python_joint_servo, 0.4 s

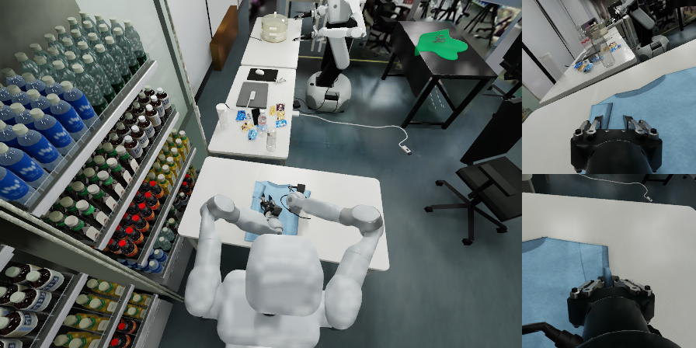R joints 26 61 -86 85 141 -6 68, 617 -216 31, 47 -33 -82, -27 -94 23, 12. L joints -21 -84 102 -84 -108 -10 -75, 638 36 35, 89 15 -43, -7 -90 -44, 39. Camera -90 23 1309, 57 4 -82, 7 -100 0
right.servo_j([0.460, 1.066, -1.494, 1.475, 2.461, -0.099, 1.190])
right.gripper.move(0.012)
left.servo_j([-0.364, -1.465, 1.784, -1.458, -1.893, -0.171, -1.303])
left.gripper.move(0.039)

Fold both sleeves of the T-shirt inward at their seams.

right.servo_j([0.473, 1.071, -1.508, 1.524, 2.412, -0.046, 1.226])
right.gripper.move(0.000)
left.servo_j([-0.469, -1.240, 1.662, -1.673, -1.883, -0.174, -1.176])
left.gripper.move(0.040)
